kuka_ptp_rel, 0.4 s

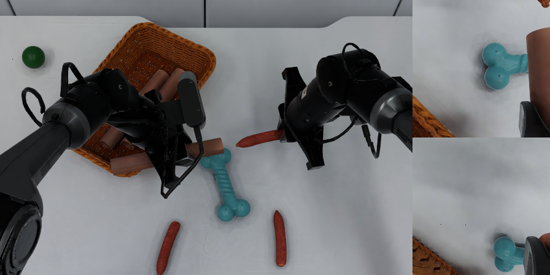R joints 22 120 -92 8 54 95, 418 -97 117, 14 20 -97, -96 -20 -19, 11. L joints -21 117 -82 -37 47 83, 386 67 117, 9 -48 -88, -98 -21 2, 26. Camera -7 38 931, 46 0 -89, -1 -100 0

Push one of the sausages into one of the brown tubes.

R: PTP_REL {A1 2.66, A2 1.02, A3 -2.45, A4 -0.88, A5 1.03, A6 3.23}
R: GRIP(6.8)
L: PTP_REL {A1 -0.05, A2 0.00, A3 -0.11, A4 0.00, A5 0.00, A6 0.00}
L: GRIP(22.0)
